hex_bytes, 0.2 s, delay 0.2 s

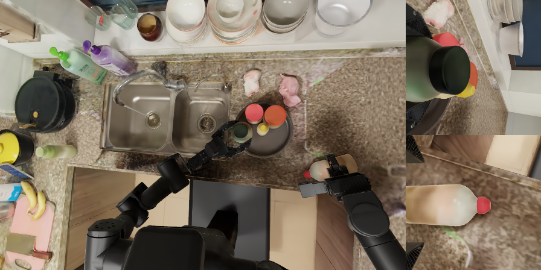R 284 925 -83, 17 98 5, -28 0 96, 107. L -38 889 75, 77 35 54, 58 -1 -82, 83. Camera 1019, -23 97 6, 97 23 0

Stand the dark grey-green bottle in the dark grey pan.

8117F880B8028097F70488008008008008008009DD
